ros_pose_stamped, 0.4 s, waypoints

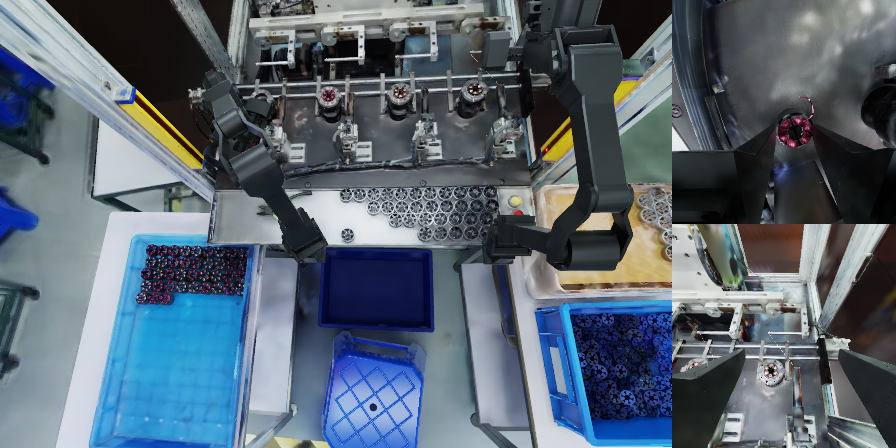R 349 -219 416, 77 2 -64, 2 -100 0, 86. L 282 385 171, 10 4 -99, 95 -32 8, 30. Camera -187 64 1022, 28 11 -95, 3 -99 -11
right_pose: {position: {x: 0.3493, y: -0.2191, z: 0.4164}, orientation: {x: -0.906, y: -0.007, z: -0.422, w: 0.006}}
right_gripper: {position: 0.0858}
left_pose: {position: {x: 0.2820, y: 0.3849, z: 0.1714}, orientation: {x: 0.809, y: 0.585, z: 0.049, w: 0.014}}
left_gripper: {position: 0.0300}

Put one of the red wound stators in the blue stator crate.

right_pose: {position: {x: 0.3493, y: -0.2192, z: 0.4165}, orientation: {x: -0.906, y: -0.007, z: -0.422, w: 0.006}}
left_pose: {position: {x: 0.2806, y: 0.3847, z: 0.1798}, orientation: {x: 0.810, y: 0.584, z: 0.049, w: 0.014}}
left_gripper: {position: 0.0000}
